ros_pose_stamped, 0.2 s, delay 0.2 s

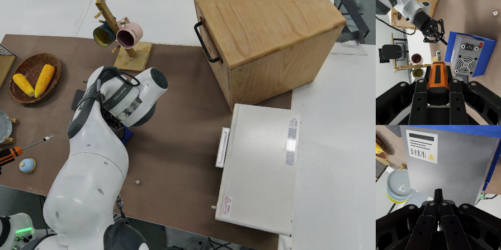R 488 -46 168, -25 79 -56, -70 -55 -46, 0. L 286 86 346, 69 -53 -50, -50 16 -85, 26. Camera 254 -572 924, 31 24 -92, 20 -96 -18
right_pose: {position: {x: 0.4884, y: -0.0456, z: 0.1681}, orientation: {x: -0.834, y: 0.292, z: 0.281, w: 0.375}}
right_gripper: {position: 0.0000}
left_pose: {position: {x: 0.2859, y: 0.0858, z: 0.3464}, orientation: {x: -0.452, y: 0.738, z: -0.467, w: 0.181}}
left_gripper: {position: 0.0255}

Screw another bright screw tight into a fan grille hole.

right_pose: {position: {x: 0.5248, y: -0.0343, z: 0.1395}, orientation: {x: -0.875, y: 0.344, z: 0.192, w: 0.281}}
left_pose: {position: {x: 0.2840, y: 0.0861, z: 0.3487}, orientation: {x: -0.742, y: 0.455, z: -0.489, w: -0.056}}
left_gripper: {position: 0.0000}
